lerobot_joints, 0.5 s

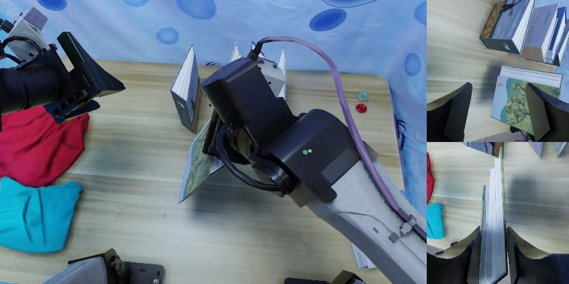R joints 45 81 83 -54 8 50, 248 21 248, 53 32 -78, -1 -92 -39, 30. L joints 18 76 83 -60 30 -19, 309 231 280, 65 -31 -69, 23 -79 57, 70. Camera 54 -5 730, 37 7 -93, 9 -100 -4
{"right_j1.pos": 44.9, "right_j2.pos": 81.4, "right_j3.pos": 83.1, "right_j4.pos": -54.4, "right_j5.pos": 8.3, "right_j6.pos": 49.6, "right_grip.pos": 35, "left_j1.pos": 17.6, "left_j2.pos": 75.8, "left_j3.pos": 82.8, "left_j4.pos": -60.1, "left_j5.pos": 29.9, "left_j6.pos": -18.5, "left_grip.pos": 81}

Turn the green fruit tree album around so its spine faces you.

{"right_j1.pos": 19.9, "right_j2.pos": 63.9, "right_j3.pos": 58.9, "right_j4.pos": -24.7, "right_j5.pos": -32.2, "right_j6.pos": 59.2, "right_grip.pos": 0, "left_j1.pos": 23.3, "left_j2.pos": 63.8, "left_j3.pos": 57.8, "left_j4.pos": -28.9, "left_j5.pos": 60.8, "left_j6.pos": -49.3, "left_grip.pos": 80}
